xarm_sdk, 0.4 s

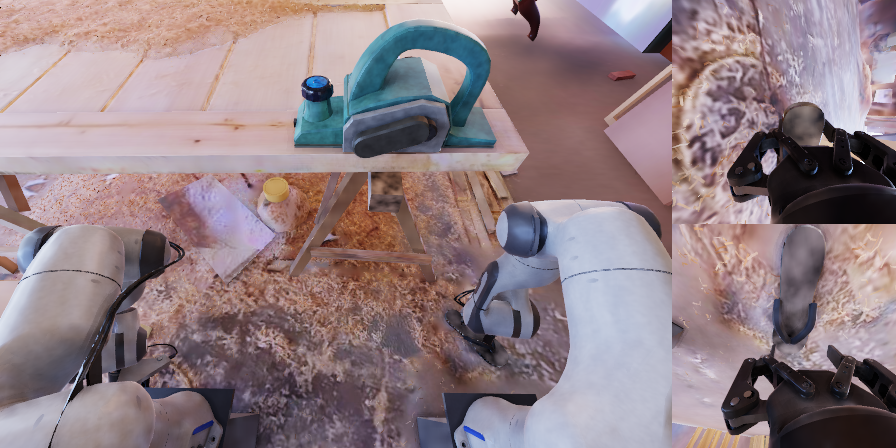R 274 -569 93, -24 -20 -95, 75 -66 -5, 88. L 19 670 120, -74 8 -66, -60 37 71, 68. Camera 58 -1 1151, 55 1 -84, 1 -100 -1
right.set_servo_cartesian([274.2, -569.3, 93.0, -177.1, 18.3, 49.3])
right.set_gripper_position(850)
left.set_servo_cartesian([19.0, 670.2, 119.6, 133.0, -13.1, -108.0])
left.set_gripper_position(662)

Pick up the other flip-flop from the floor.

right.set_servo_cartesian([282.2, -528.9, 93.6, -178.7, 4.4, 45.1])
left.set_servo_cartesian([13.1, 666.0, 98.9, 145.4, -8.2, -104.4])
left.set_gripper_position(271)
